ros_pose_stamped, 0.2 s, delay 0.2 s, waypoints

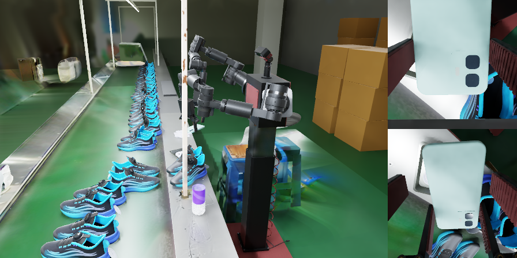R 341 -115 232, 14 12 -98, -68 73 -1, 84. L 388 -58 193, -18 -16 -97, -70 71 1, 74. Camera 560 1711 847, -10 -93 -34, -99 11 0
right_pose: {position: {x: 0.3409, y: -0.1153, z: 0.2324}, orientation: {x: -0.367, y: 0.926, z: 0.030, w: 0.086}}
right_gripper: {position: 0.0840}
left_pose: {position: {x: 0.3878, y: -0.0582, z: 0.1934}, orientation: {x: 0.378, y: -0.918, z: 0.041, w: 0.114}}
left_gripper: {position: 0.0742}

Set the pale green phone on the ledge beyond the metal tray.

right_pose: {position: {x: 0.3374, y: -0.1114, z: 0.2324}, orientation: {x: -0.383, y: 0.920, z: 0.032, w: 0.080}}
right_gripper: {position: 0.0855}
left_pose: {position: {x: 0.3879, y: -0.0581, z: 0.1931}, orientation: {x: 0.378, y: -0.918, z: 0.042, w: 0.115}}
left_gripper: {position: 0.0331}
